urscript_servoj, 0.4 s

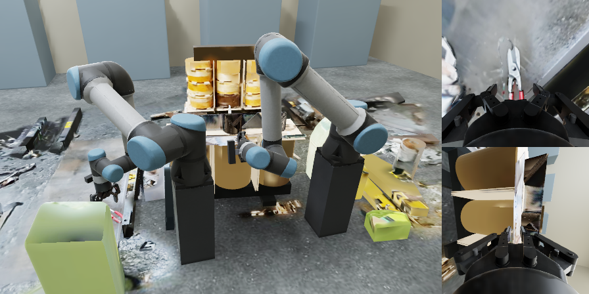R joints -101 -39 135 -211 -161 -25, 176 73 17, 95 -5 -30, 30 -1 96, 24. L joints -148 -19 112 -183 -90 -4, 335 681 -329, 0 0 -100, 59 -81 0, 85. Camera -962 444 653, 85 -22 -48, -25 -97 0
servoj([-1.7646, -0.6752, 2.3611, -3.6757, -2.8096, -0.4443]) # right
rq_move(184) # right
servoj([-2.5800, -0.3308, 1.9538, -3.1961, -1.5723, -0.0660]) # left
rq_move(0) # left

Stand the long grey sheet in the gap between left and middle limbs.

servoj([-1.7683, -0.6707, 2.3570, -3.6888, -2.8084, -0.4559]) # right
rq_move(255) # right
